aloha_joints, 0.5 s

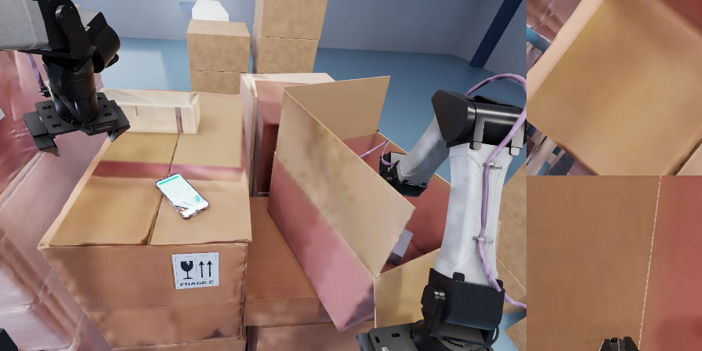R joints -18 132 57 16 -77 10, 409 -268 26, 41 89 -19, 27 -31 -91, 0. L joints -15 97 89 -66 -20 -45, 367 271 208, 32 26 -91, 55 -83 -4, 89. Camera -117 33 520, 75 -18 -64, -16 -98 8
[-0.260, 1.696, 1.550, -1.157, -0.342, -0.791, 0.99, -0.308, 2.309, 1.002, 0.282, -1.348, 0.172, 0.00]

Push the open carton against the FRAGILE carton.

[-0.265, 1.676, 1.548, -1.156, -0.312, -0.795, 1.00, -0.307, 2.582, 1.094, 0.317, -1.402, 0.031, 0.00]
